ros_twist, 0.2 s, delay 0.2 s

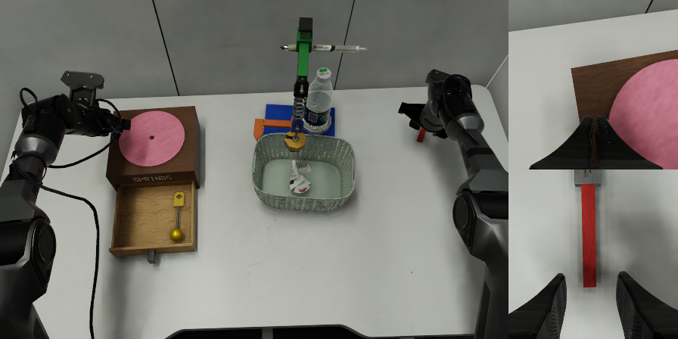R 559 -374 55, 31 -19 -93, -47 -88 2, 32. L 548 326 130, 52 -9 -85, -16 -99 1, 0. Camera 11 6 880, 48 2 -88, -2 -100 -3

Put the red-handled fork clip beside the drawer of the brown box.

right_twist: {linear: {x: 0.000, y: 0.000, z: 0.000}, angular: {x: 0.00, y: 0.00, z: 0.00}}
right_gripper: {position: 0.031}
left_twist: {linear: {x: 0.000, y: 0.000, z: 0.000}, angular: {x: 0.00, y: 0.00, z: 0.00}}
left_gripper: {position: 0.000}
